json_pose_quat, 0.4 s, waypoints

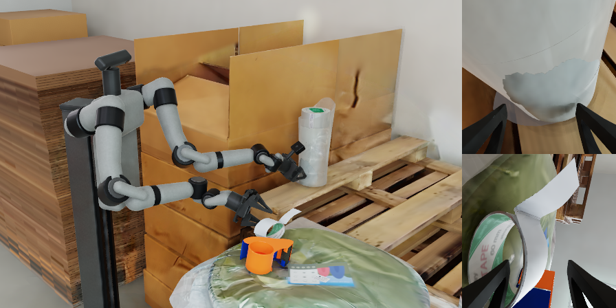R 575 -91 90, 94 -3 -34, 34 4 94, 52. L 564 415 55, 47 73 -50, 73 -64 -24, 64. Camera 1008 -1587 874, -32 88 -34, 94 35 0
{"right": {"position": [0.575, -0.091, 0.090], "rotation": [0.423, 0.573, 0.584, 0.390], "gripper": 0.052}, "left": {"position": [0.564, 0.415, 0.055], "rotation": [0.300, -0.811, -0.302, -0.403], "gripper": 0.064}}

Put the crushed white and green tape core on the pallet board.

{"right": {"position": [0.575, -0.091, 0.091], "rotation": [0.423, 0.572, 0.584, 0.390], "gripper": 0.000}, "left": {"position": [0.552, 0.398, 0.067], "rotation": [0.302, -0.810, -0.302, -0.402]}}
